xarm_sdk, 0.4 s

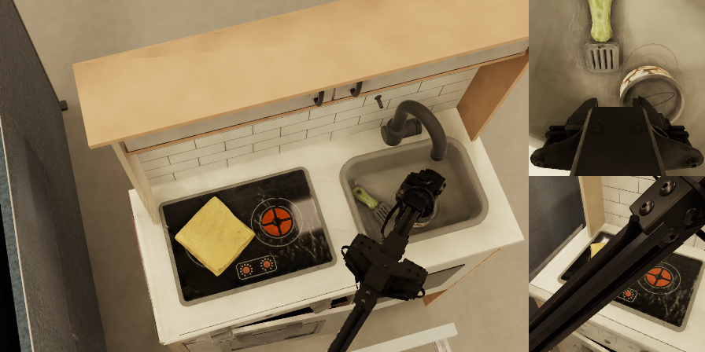R 303 -289 -21, -2 3 -100, 56 -83 -4, 36. Camera -1 47 1123, 36 -8 -93, -21 -98 0
arm.set_servo_cartesian([303.4, -288.5, -20.9, -178.0, 0.1, 34.3])
arm.set_gripper_position(542)

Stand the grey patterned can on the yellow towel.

arm.set_servo_cartesian([306.0, -293.8, -13.3, -179.5, 0.1, 34.3])
arm.set_gripper_position(551)
